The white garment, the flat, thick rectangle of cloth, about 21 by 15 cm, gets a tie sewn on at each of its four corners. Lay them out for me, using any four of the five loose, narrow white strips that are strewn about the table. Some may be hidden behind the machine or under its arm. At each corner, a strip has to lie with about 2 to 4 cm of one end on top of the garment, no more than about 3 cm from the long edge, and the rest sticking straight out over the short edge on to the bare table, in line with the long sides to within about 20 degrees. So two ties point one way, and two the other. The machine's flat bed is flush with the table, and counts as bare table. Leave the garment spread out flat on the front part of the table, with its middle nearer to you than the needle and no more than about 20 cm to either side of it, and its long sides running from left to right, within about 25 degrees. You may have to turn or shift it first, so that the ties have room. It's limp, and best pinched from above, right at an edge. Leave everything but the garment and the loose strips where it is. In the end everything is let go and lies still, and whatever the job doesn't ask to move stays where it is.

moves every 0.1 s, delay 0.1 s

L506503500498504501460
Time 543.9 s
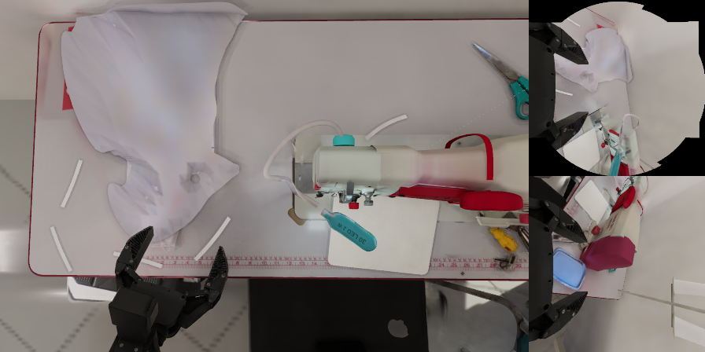C586 R661661242469559574593502537108e637624120 L470661242522559577596499473108e479623114

L511505499497508501460
L515506499496509502460e468485500
L512506498496508502460e468483500
L513507498496508501460
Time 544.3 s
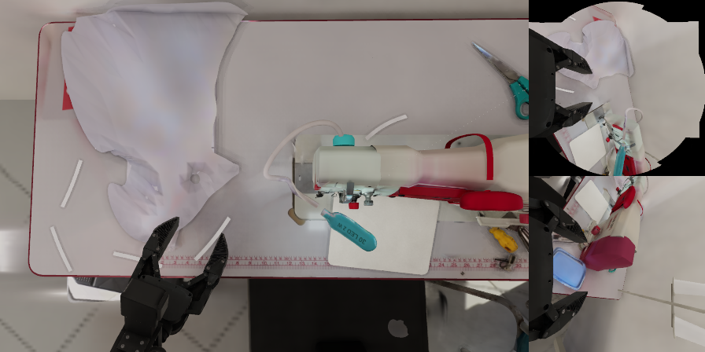C586 R661661242469559574593502537108e637624120 L474663242528563573593500464067e472620114

L512507499497507502470
L514507500497507502483
L514508499497507502494e476492507
L511506500498506501500e478492507
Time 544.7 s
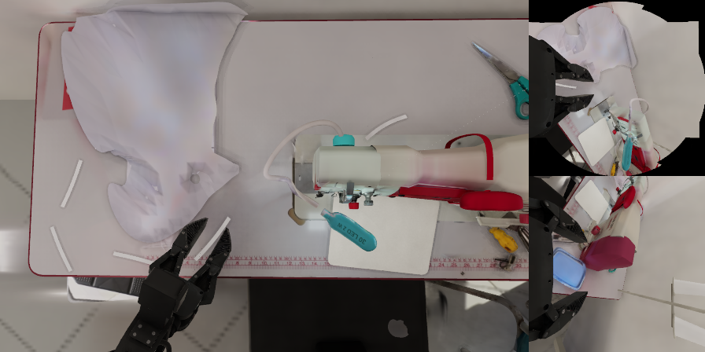C586 R661661242469559574593502537108e637624120 L479665241533567567589501455033e463617117

L512507498497507501500
L513507499497507502500
L514507500497507502500
L514507500497507502500
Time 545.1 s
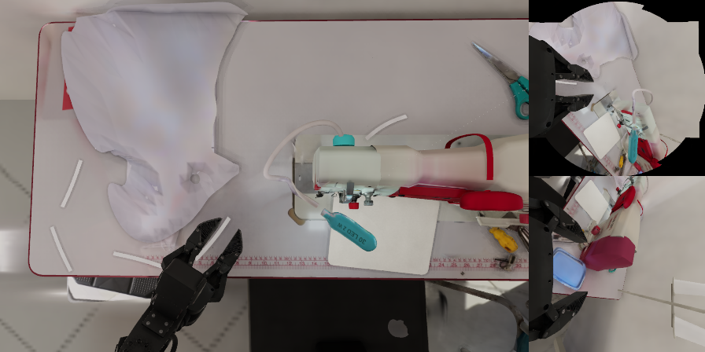C586 R661661242469559574593502537108e637624120 L484668241538570560584501446033e455615120

L512506500498506502500
L512505500498506502500
L513506499498506502500e481494513
L514506500498507502500e479493515
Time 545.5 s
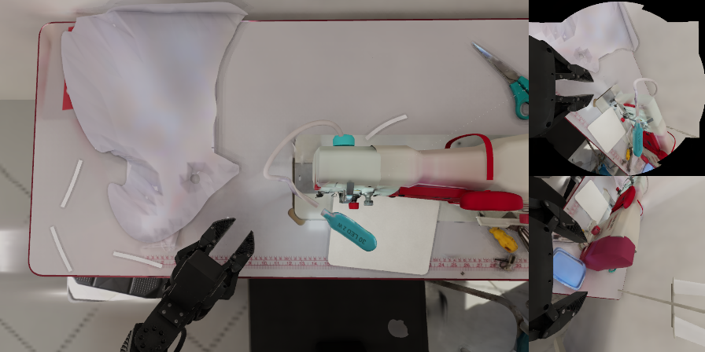C586 R661661242469559574593502537108e637624120 L489671240541573555579501439033e449615126

L514508497497507502500
L511507498498506502500
L512506499498506502500
L512506499498506502500
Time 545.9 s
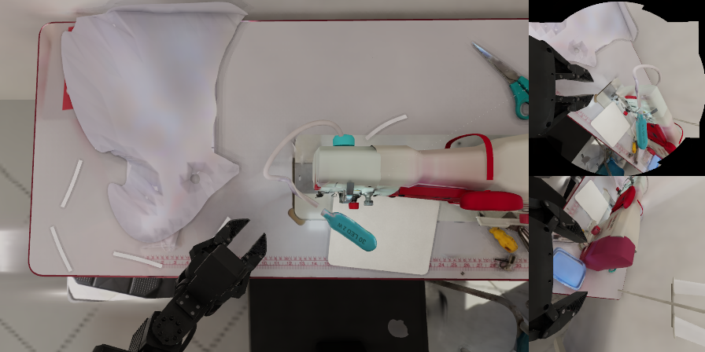C586 R661661242469559574593502537108e637624120 L494673239543576548574501432033e442614132

L514506498498507502500
L514506497498507502500
L513505498499506502500
L513506498499506502500e485495521
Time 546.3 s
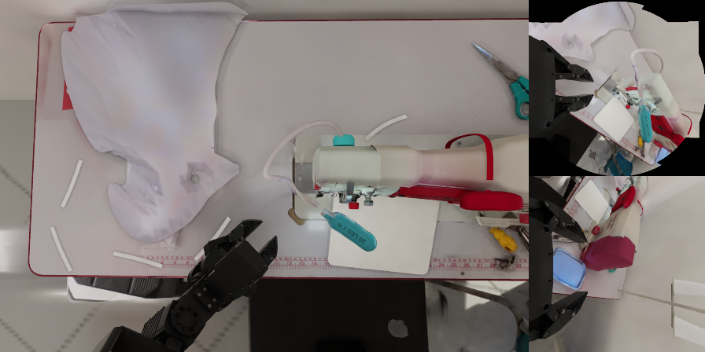C586 R661661242469559574593502537108e637624120 L499676238545579543567502426033e437614139

L513506497498507502500e483494524
L513506497498507503500
L513506498498507503500
L513505498498506502500
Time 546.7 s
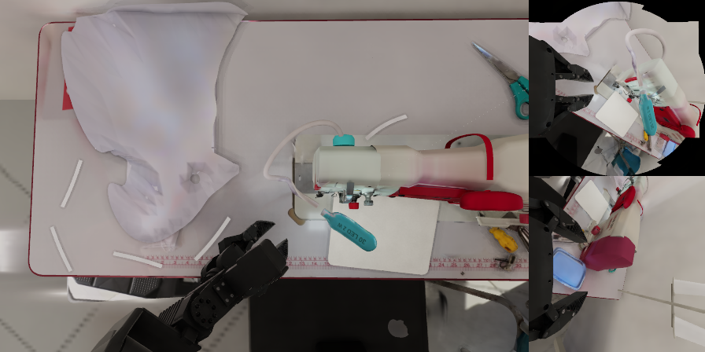C586 R661661242469559574593502537108e637624120 L504678237545581537560503420033e432612148

L511505498499506502500
L513506497499507502500
L513506497499507502500
L513506497499507502500
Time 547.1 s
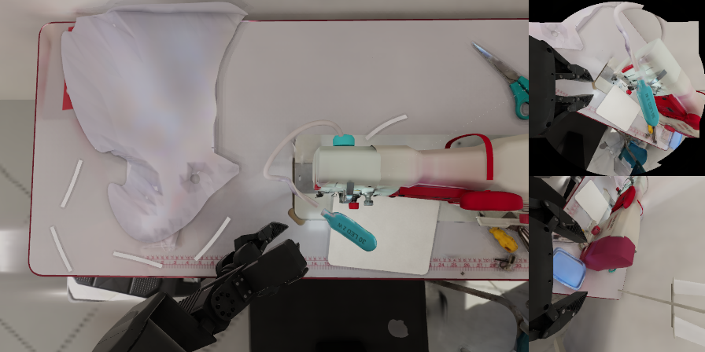C586 R661661242469559574593502537108e637624120 L509680236546583531552503415033e429613157

L511505497499506502500e492496526
L511505496499506502500e493497526
L512505497499506503500
L513506496499507503500
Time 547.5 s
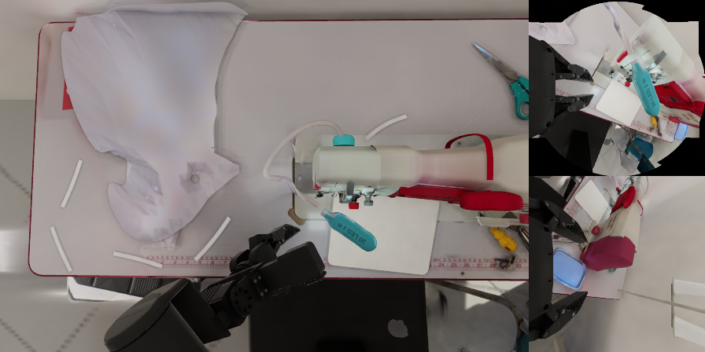C586 R661661242469559574593502537108e637624120 L514683234546585526545503411033e427612166

L515504498499507502500
L511504497499506502500
L512503498500506501500e502505519
L512505496500506502500e503505520
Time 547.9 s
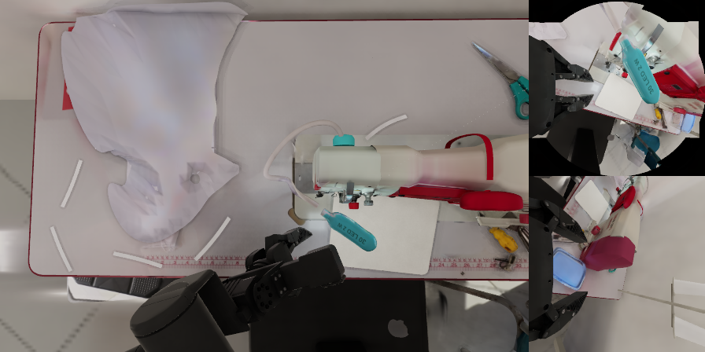C586 R661661242469559574593502537108e637624120 L519685232545587520536503407033e429616174

L512506496499507503500
L514505496499507502500
L512503498500506502500
L511504496500506502500
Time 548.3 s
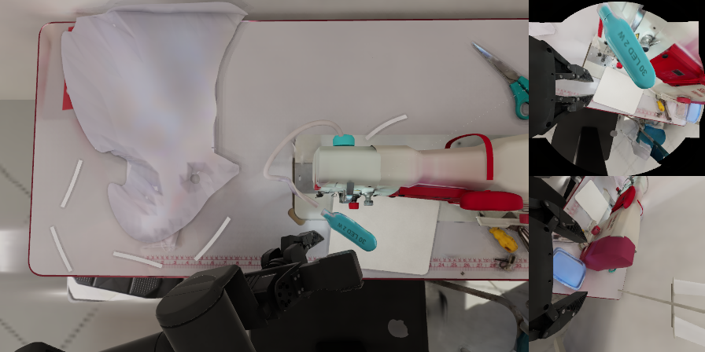C586 R661661242469559574593502537108e637624120 L524687230544589515527503404033e431620182

L513504496500507502500
L514505494499507502500
L513505495500507502500e506503522
L511504496500506502500e504500520
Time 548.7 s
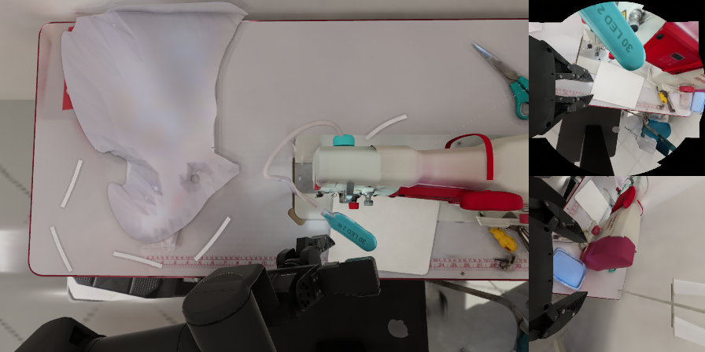C586 R661661242469559574593502537108e637624120 L529689227542590511518503402033e434623188

L510504496500506502500
L511504496500506501500
L510505495500505501500
L508504496500505501500
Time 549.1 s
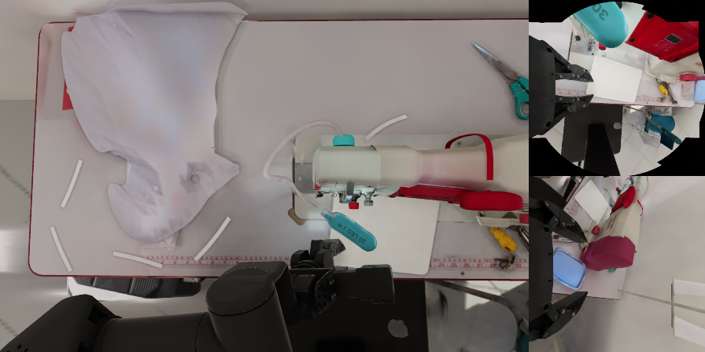C586 R661661242469559574593502537108e637624120 L533691225541591507510503401033e437624195

L508504496500505502500
L507503498500504502500
L507502497500503501500e504497514
L504503499500503501500e501495513
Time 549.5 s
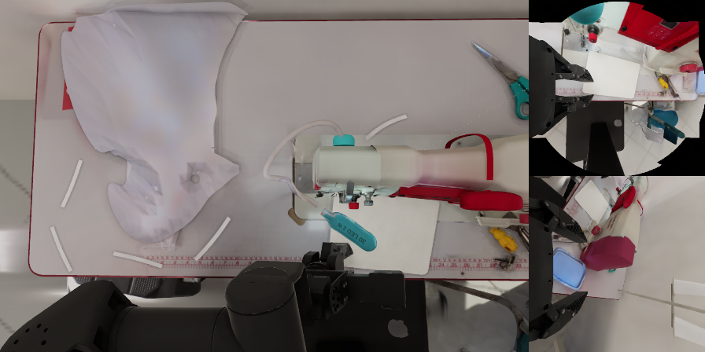C586 R661661242469559574593502537108e637624120 L536692223540592504504503400033e440625200

L504503500501503501500
L504503499501503500500
L504503497
L502504499500502501500
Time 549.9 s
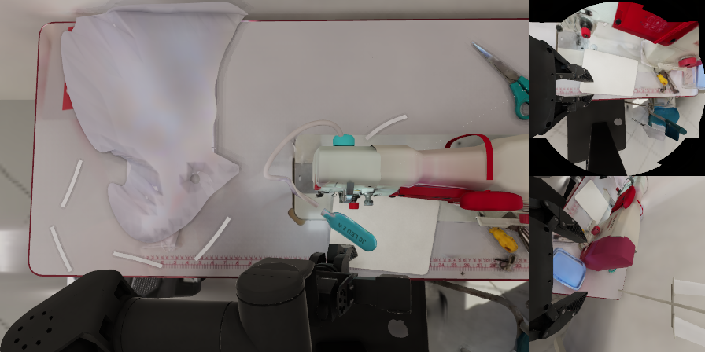C586 R661661242469559574593502537108e637624120 L538693222540592503500504400033e441624204

L503503499500503501500e504496512
L503503499e503495513
L503503500501502501500
L503503498500503501500
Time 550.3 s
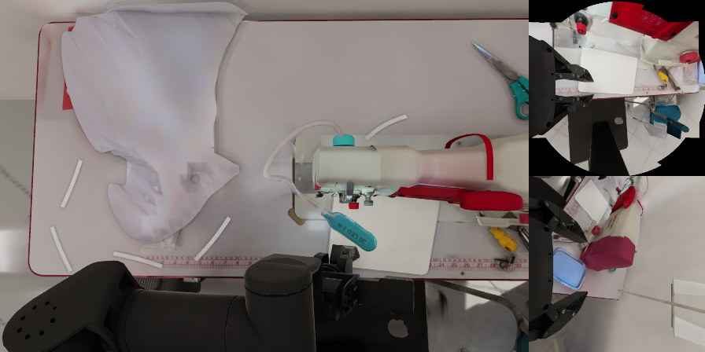C586 R661661242469559574593502537108e637624120 L539694222539592502497504400033e442623207

L503503498
L503503499500502501500
L504503499500503501500e505497511
L504502499e504495512
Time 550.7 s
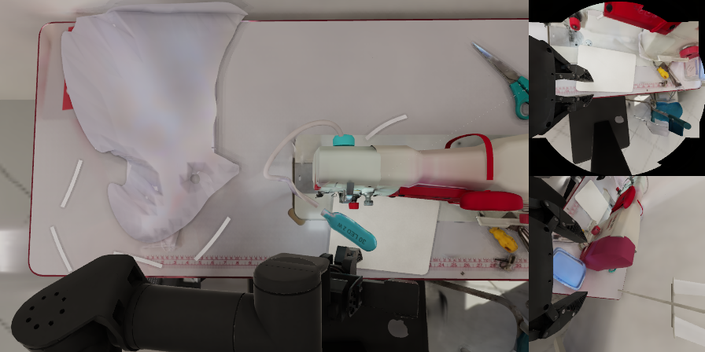C586 R661661242469559574593502537108e637624120 L541696221538592500493503400033e444623209

L502501501
hold
hold
hold
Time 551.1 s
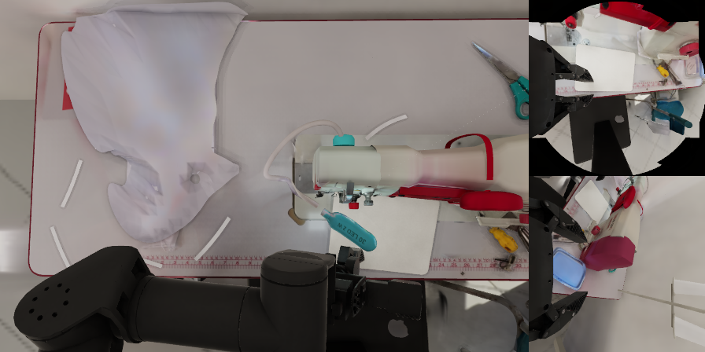C586 R661661242469559574593502537108e637624120 L542696221538593500492503400033e445622212

hold
L500504500
L500508500
L499510500
L498509500501501501500
L498508501e499495504
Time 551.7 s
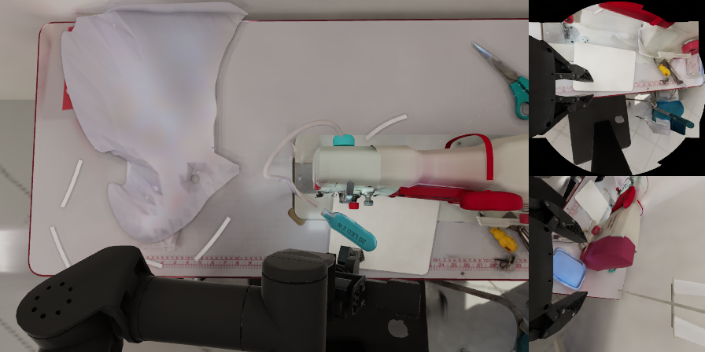C586 R661661242469559574593502537108e637624120 L542699220538593500491504400033e445622212

L499506501
L499506501
L499505500
L499505500
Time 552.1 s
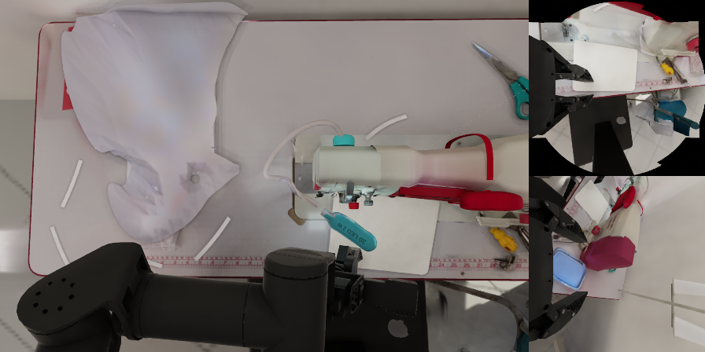C586 R661661242469559574593502537108e637624120 L542701220537593500491504401033e445622213

L499505501
L499505501
L499505501e499496504
L499505501e499495504
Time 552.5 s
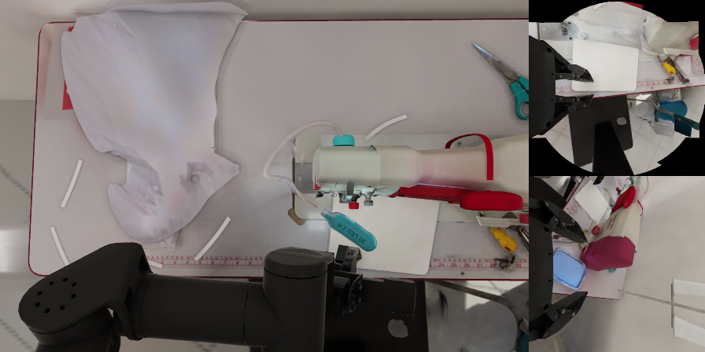C586 R661661242469559574593502537108e637624120 L542703220537593500491504401033e445622213

L499505501
L500505500
L500505501
L500505500
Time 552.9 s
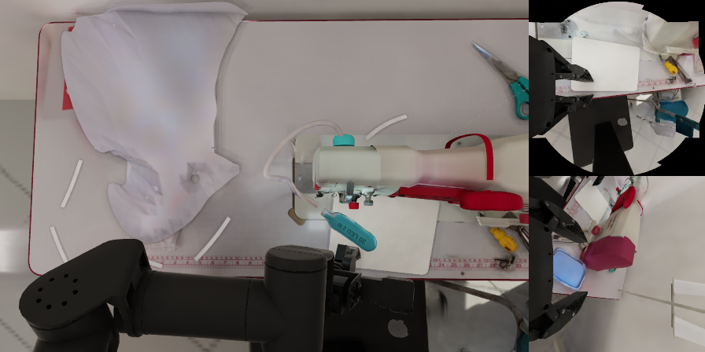C586 R661661242469559574593502537108e637624120 L542705220537593500491504401033e445621214

L499504500
L500502500500500500467
L499501500500500500467
L500500500500500500477
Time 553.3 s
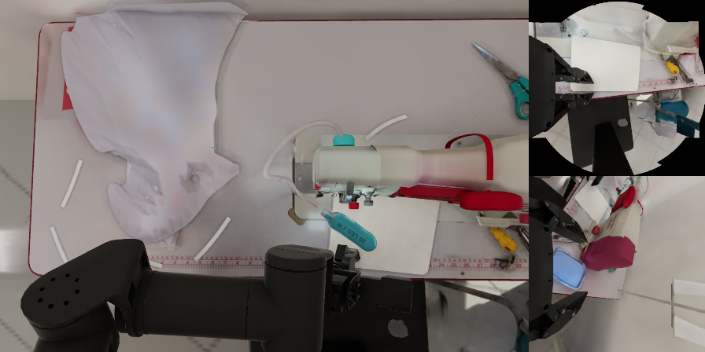C586 R661661242469559574593502537108e637624120 L542706221537593500491504401016e445621213

L499500500500500500492
L499500500500500500492
L499500500500500500492
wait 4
L494499500
L489498499500499500492
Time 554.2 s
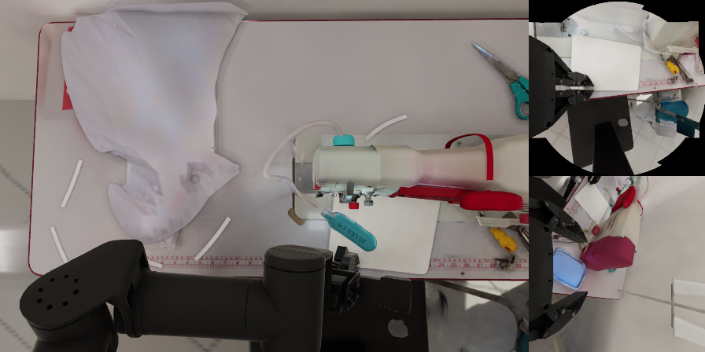C586 R661661242469559574593502537108e637624120 L541706220538593500491504401008e444620213

L485498499500498500492
L490498499
L489499499
L487499498500499500492
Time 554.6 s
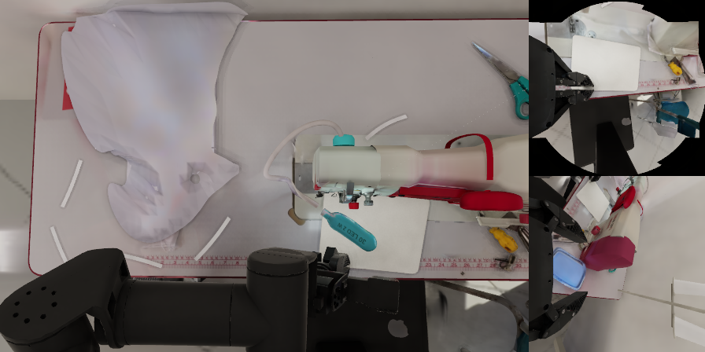C586 R661661242469559574593502537108e637624120 L536705220538593501492504400008e440617210

L484501498
L489501498
L489500499500499500492
L488499498
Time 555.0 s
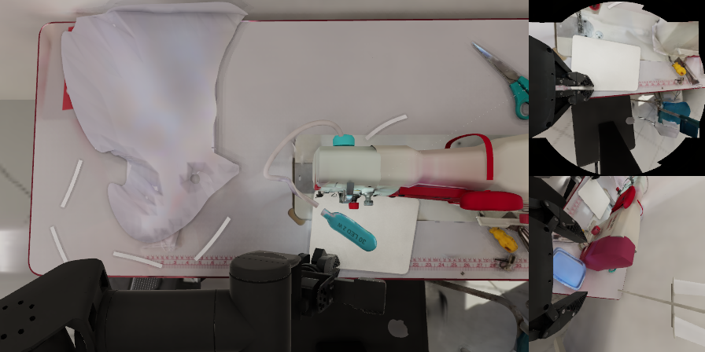C586 R661661242469559574593502537108e637624120 L531705220538593501493504400008e436614207

L485500498500498501492
L489500498
L489500499
L487500498
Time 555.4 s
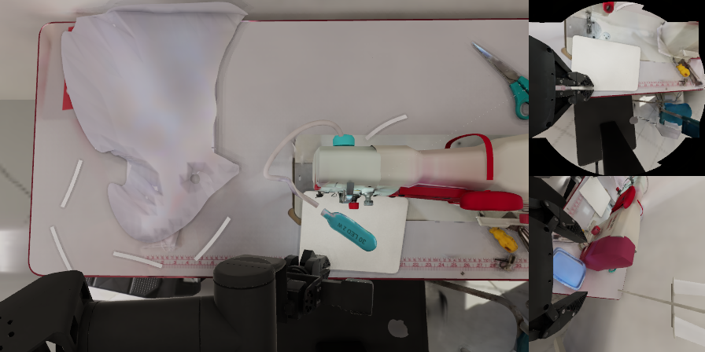C586 R661661242469559574593502537108e637624120 L527705219537593502495504400008e432610203

L485501498499499500492
L489501498
L488501500500498500492
L487500499
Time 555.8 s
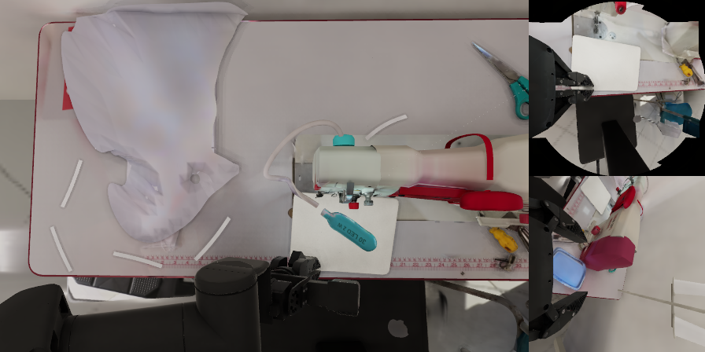C586 R661661242469559574593502537108e637624120 L522705219538593502496503400008e429606199

L486501498
L489500498
L490500499
L490500500500499500492
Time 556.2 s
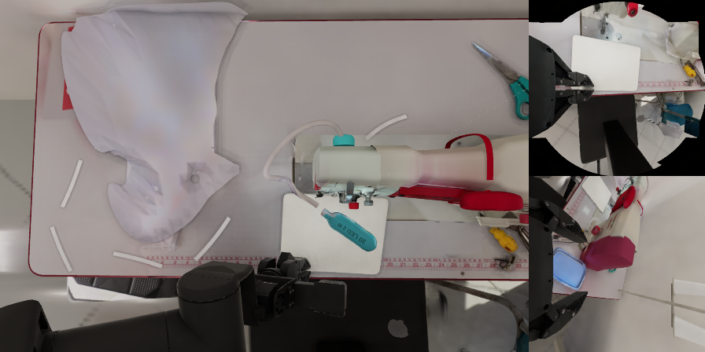C586 R661661242469559574593502537108e637624120 L517705218538593502497504400008e426603195

L490501499
L491501499
L492501499500499501492
L493501500
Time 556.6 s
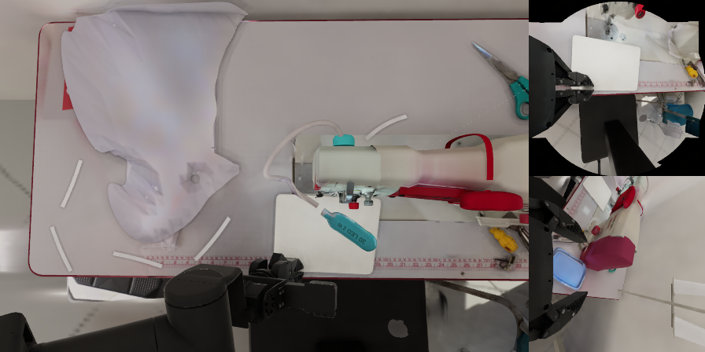C586 R661661242469559574593502537108e637624120 L514705218538593502498503400008e425600192

L495500500
L495500500
L495501500
L494502500
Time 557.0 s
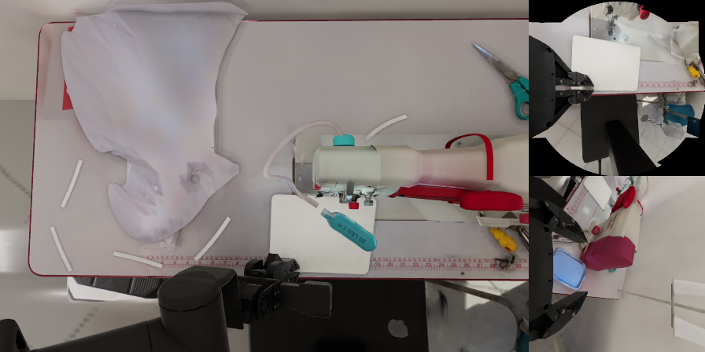C586 R661661242469559574593502537108e637624120 L512705218538593503498504400008e424599191

L494502499500499500492
L494501499
L494501499
L495502499
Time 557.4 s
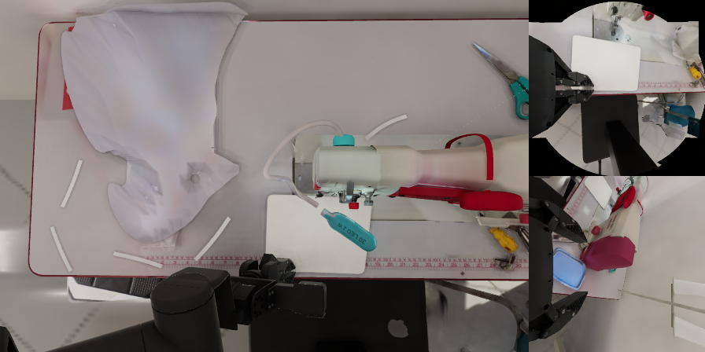C586 R661661242469559574593502537108e637624120 L510705218538593503499504400008e423598189

L494502499
L494502499500499500492
L494502499
L496501499
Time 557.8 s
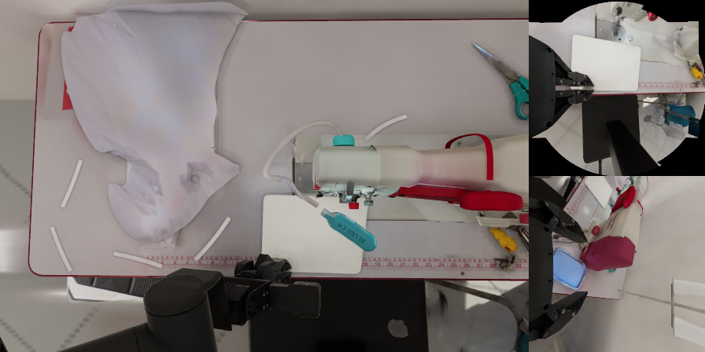C586 R661661242469559574593502537108e637624120 L508706218538592504499504400008e423597187

L498501500500499501518
L499501500500500500518
L501500499499500500515
L499501499499500500507
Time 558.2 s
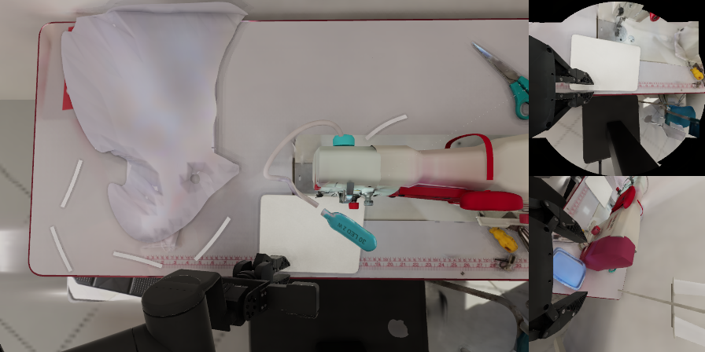C586 R661661242469559574593502537108e637624120 L507706218538593504500504400021e423596187

hold
hold
hold
hold
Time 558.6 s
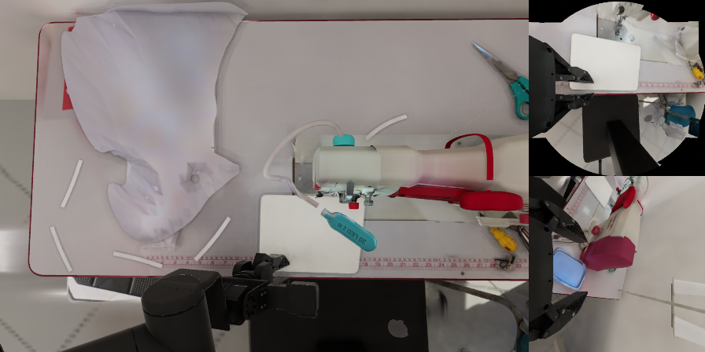C586 R661661242469559574593502537108e637624120 L507706217538593503500503400026e423596187

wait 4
L500494500
L499488500
L499484501
L499485501
L494490503500495502510
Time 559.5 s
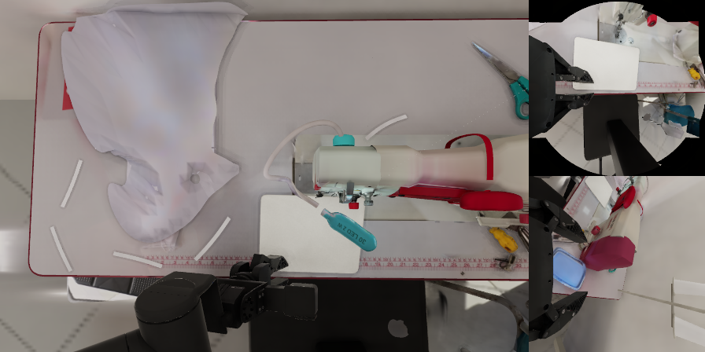C586 R661661242469559574593502537108e637624120 L506702217538593503500503400026e422594185

L490493505500490503510
L489494506500489503508
L488495506500490503500
L487497507499491503500
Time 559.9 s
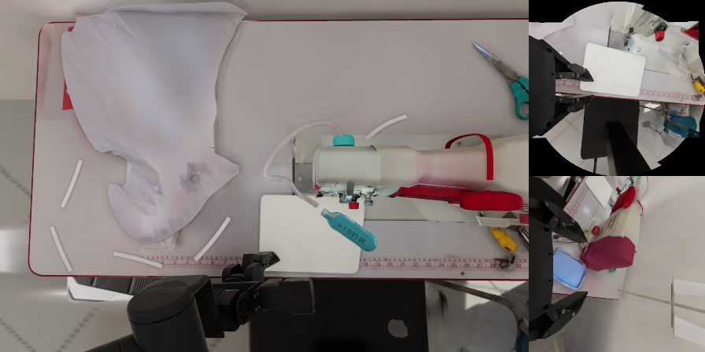C586 R661661242469559574593502537108e637624120 L502699219533594507513503401035e421592183

L487497507499491503500
L489498507500493502500
L489498506500493502500
L487499506499491503500
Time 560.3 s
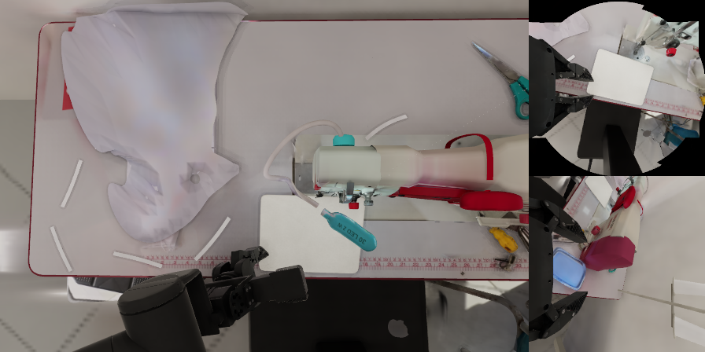C586 R661661242469559574593502537108e637624120 L498698221529595509524502403036e421590183

L486499508499491503500
L488499508499493502500
L488499507499492502500
L486499506500491503500
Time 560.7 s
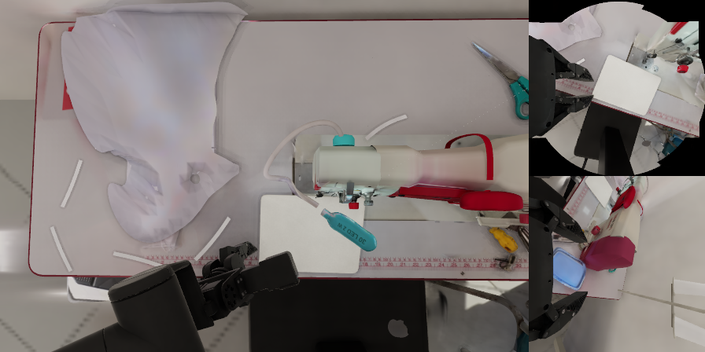C586 R661661242469559574593502537108e637624120 L493698224524596511536501407036e421590183

L486499507500491503500
L487499506499492502500
L487499507499493502500
L486499506499492503500
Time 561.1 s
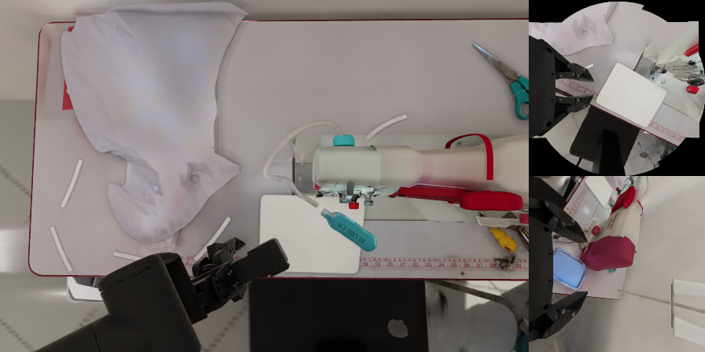C586 R661661242469559574593502537108e637624120 L487698226520597512547502412036e421589183

L487499506499492503500
L488499506499493502500
L493499505500495501500
L493500504500495501500
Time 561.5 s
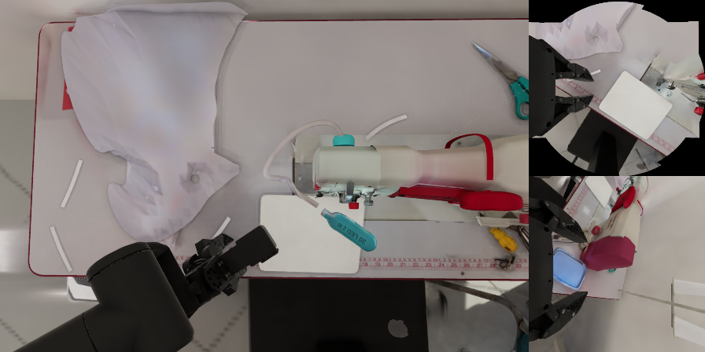C586 R661661242469559574593502537108e637624120 L483698228515598513556502417036e421588183

L492500503499495501500
L491500504499495502500
L492499504499495502500
L495499504499496501500
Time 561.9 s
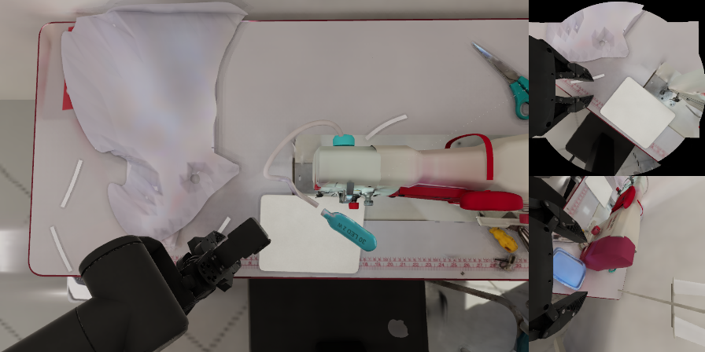C586 R661661242469559574593502537108e637624120 L479698229512598513562502421036e421588183

L495500504500496501500
L495500503500496501500
L497500501
L497500502499498500500
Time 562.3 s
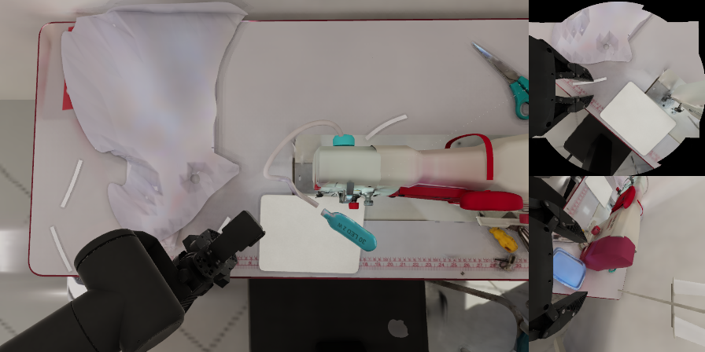C586 R661661242469559574593502537108e637624120 L477698231510599513566503425036e421588184

L496501502499497501500
L496501502500497501500
L497502502499497501500
L496502501499496501500
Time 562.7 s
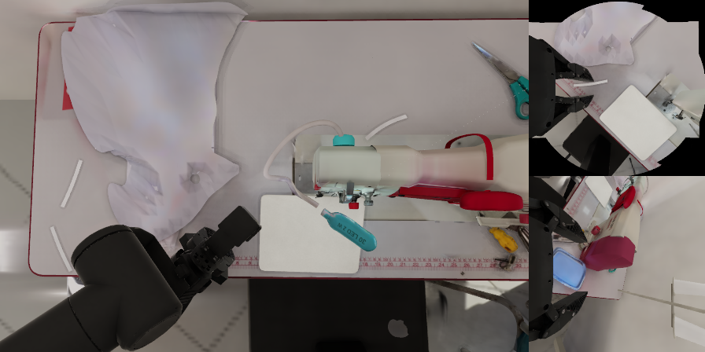C586 R661661242469559574593502537108e637624120 L476698231509599512569503428036e421588184

L496502502500497501500
L497501502499497501500
L496502501499496501500
L497502503500496501500
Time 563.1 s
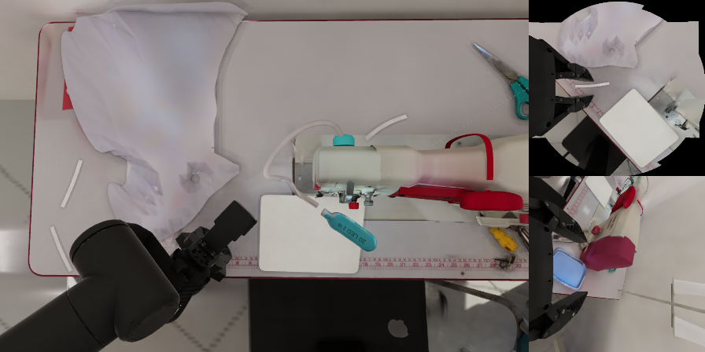C586 R661661242469559574593502537108e637624120 L474699232506599512573504431036e421589185

L498501501
hold
hold
hold
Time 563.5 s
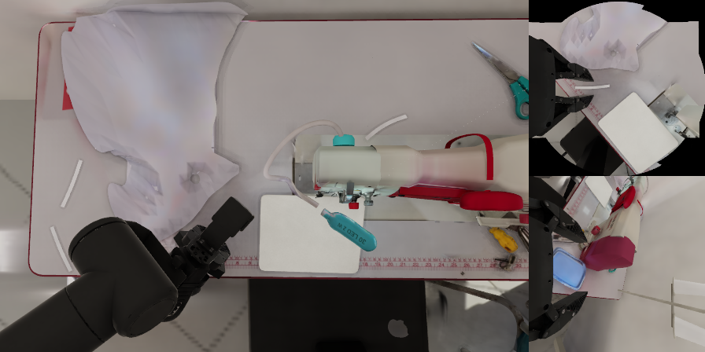C586 R661661242469559574593502537108e637624120 L473699233505599512574504433036e421589185

hold
L499506499
L498512498499500499500
L496515497
L496515497
L497512497
